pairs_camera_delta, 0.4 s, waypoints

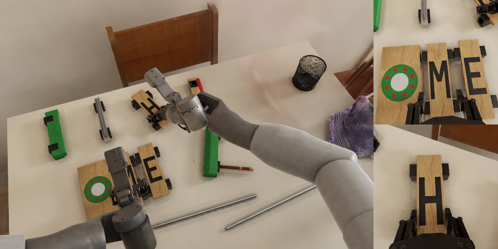R -97 -38 947, -44 -3 90, 75 -56 35, 46. L -157 163 771, -23 -13 96, 93 -30 19, 54. Camera 811, 0 -53 -85

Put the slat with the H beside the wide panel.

R: position x=-4 y=-17 z=-48 rotation rx=+1.3 ry=-2.9 rz=-4.8 grip=-46 | L: position x=-9 y=-14 z=-12 rotation rx=+3.8 ry=+3.3 rz=+11.1 grip=+15
